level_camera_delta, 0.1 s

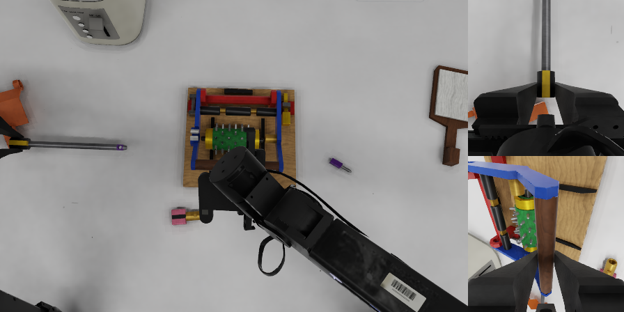R 10 653 142, -24 83 50, -2 51 -86, 19. L -411 690 194, 42 90 10, -2 12 -99, 22. Camera 759, 0 97 24, 100 0 0

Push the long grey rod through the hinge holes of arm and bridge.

R500500500500500500481 L521493527505500497478
